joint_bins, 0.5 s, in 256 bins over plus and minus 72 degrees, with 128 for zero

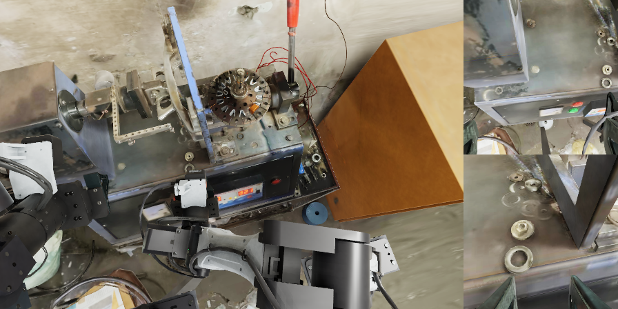R joints 67 119 59 -10 59 66, 278 64 330, 86 -16 -49, -18 -98 1, 39. L joints 9 63 68 -62 9 12, 274 246 547, 56 -7 -83, -10 -100 2, 92. Camera 122 17 1015, 28 -7 -96, -26 -97 0

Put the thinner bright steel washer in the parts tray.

128 130 127 133 127 124 102 128 128 128 128 128 128 237
